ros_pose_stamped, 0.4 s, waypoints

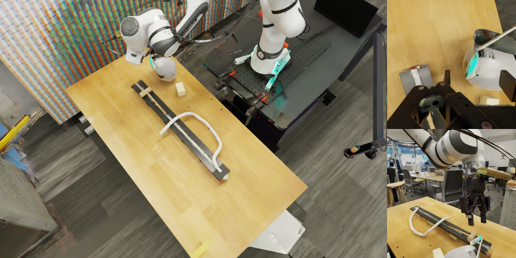R 508 -325 223, -28 -30 -91, -94 29 19, 65. Camera 921 496 1218, -30 -35 -89, -76 65 0
pose: {position: {x: 0.5082, y: -0.3249, z: 0.2232}, orientation: {x: 0.597, y: -0.774, z: 0.037, w: 0.207}}
gripper: {position: 0.0647}

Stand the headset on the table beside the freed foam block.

pose: {position: {x: 0.5108, y: -0.3117, z: 0.2508}, orientation: {x: 0.596, y: -0.777, z: 0.034, w: 0.199}}
gripper: {position: 0.0880}
